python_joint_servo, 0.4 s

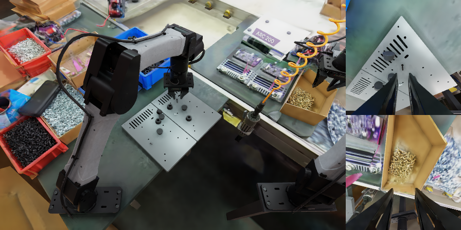R joints -25 113 99 -77 0 -2, 335 -464 128, -1 1 -100, -38 -92 -1, 44. L joints -37 134 116 -73 0 -38, 356 34 54, -2 1 -100, 1 -100 -1, 24. Camera -91 62 614, 54 -1 -84, -2 -100 0
right.servo_j([-0.431, 1.968, 1.724, -1.347, -0.008, -0.040])
right.gripper.move(0.044)
left.servo_j([-0.653, 2.346, 2.032, -1.280, 0.006, -0.662])
left.gripper.move(0.024)

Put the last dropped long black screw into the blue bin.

right.gripper.move(0.045)
left.servo_j([-0.652, 2.353, 1.947, -1.178, 0.007, -0.660])
